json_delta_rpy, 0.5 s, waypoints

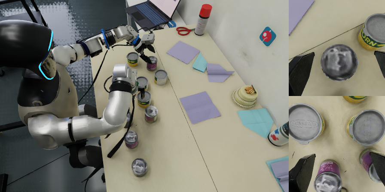R 258 48 99, 6 21 -98, 98 -19 2, 79. L 396 287 90, 65 -30 -70, -40 -92 2, 79. Camera 238 -364 724, 10 55 -83, 98 -18 0

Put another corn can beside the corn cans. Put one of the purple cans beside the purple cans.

{"right": {"position": {"x": -28.5, "y": -48.1, "z": -5.4}, "rotation": {"roll": -16.0, "pitch": 4.8, "yaw": -0.3}, "grip": 1.00}, "left": {"position": {"x": 2.6, "y": -56.0, "z": 7.1}, "rotation": {"roll": 1.3, "pitch": -0.1, "yaw": 2.3}, "grip": 1.00}}
